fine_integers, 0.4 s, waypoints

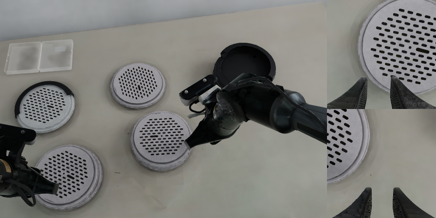R 292 -187 90, 22 2 -98, 40 -91 7, 25. L 241 211 93, 23 -5 -97, -37 -93 -4, 27. Camera 7 -28 709, 50 -8 -86, -16 -99 0
29200,-18750,9043,30259,6427,3440,2513,24128,21140,9253,30539,-5957,3791,2738

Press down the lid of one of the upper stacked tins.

30762,-13093,9096,30139,8098,1457,768,25109,18103,9123,30580,-7072,1234,660
